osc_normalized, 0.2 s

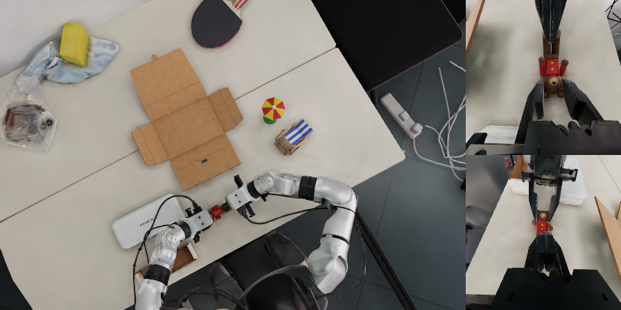R 260 -8 51, 1 81 -58, 100 0 2, 0. L 259 53 21, -1 -69 -72, -100 2 -1, 27. Camera 223 -8 1354, 12 -7 -99, -50 -87 0

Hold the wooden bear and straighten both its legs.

[0.000, -0.048, -0.081, -0.010, 0.007, -0.017, 1.00, 0.000, 0.000, 0.000, 0.000, 0.000, 0.000, 0.61]
